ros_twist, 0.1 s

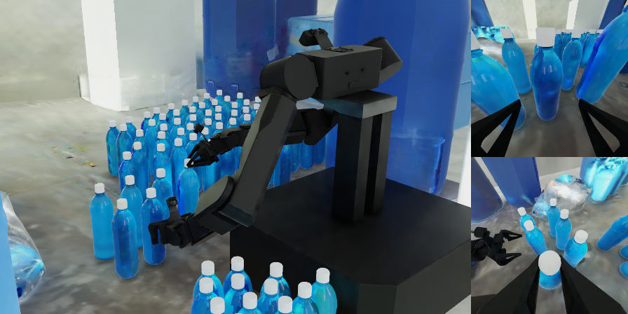R 415 245 311, 28 86 -43, 93 -35 -10, 29. L 320 416 172, 97 -15 -20, -15 -99 1, 96. Camera -976 1230 954, 71 -61 -34, -65 -76 0

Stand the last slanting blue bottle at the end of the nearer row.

right_twist: {linear: {x: -0.031, y: 0.063, z: -0.036}, angular: {x: -0.25, y: -0.16, z: 0.36}}
right_gripper: {position: 0.000}
left_twist: {linear: {x: 0.000, y: 0.000, z: 0.000}, angular: {x: 0.00, y: 0.00, z: 0.00}}
left_gripper: {position: 0.096}
